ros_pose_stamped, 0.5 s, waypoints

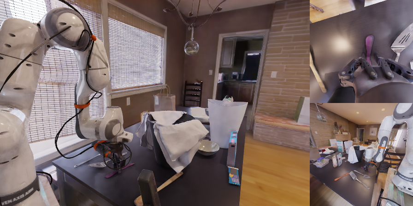R 386 40 16, 4 0 -100, 2 100 0, 42. Camera 14 -598 537, 70 69 -21, 70 -71 2
pose: {position: {x: 0.3865, y: 0.0398, z: 0.0157}, orientation: {x: 0.010, y: 1.000, z: -0.001, w: 0.018}}
gripper: {position: 0.0419}

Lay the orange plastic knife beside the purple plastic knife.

pose: {position: {x: 0.3950, y: 0.0575, z: 0.0590}, orientation: {x: -0.030, y: 0.999, z: 0.000, w: 0.017}}
gripper: {position: 0.0421}
